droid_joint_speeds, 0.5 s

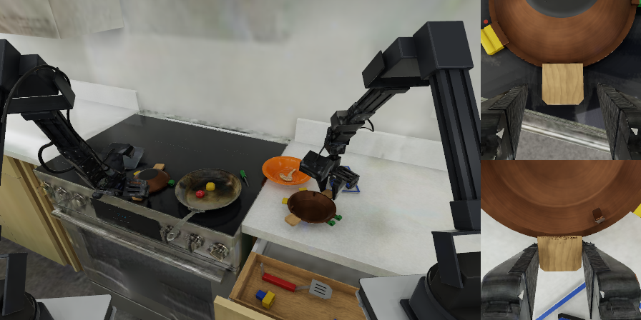R joints 1 42 4 0 42 -126, 453 -298 45, -1 -1 -100, 81 59 -1, 34. L joints 2 47 15 42 -17 -28, 521 285 20, 62 -17 -76, -22 -97 4, 58. Camera -186 16 596, 84 -6 -54, -8 -100 0

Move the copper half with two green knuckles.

[-0.01, 0.09, -0.06, 0.01, -0.02, -0.06, 1.00, 0.00, 0.00, 0.00, 0.00, 0.00, 0.00, 0.12]
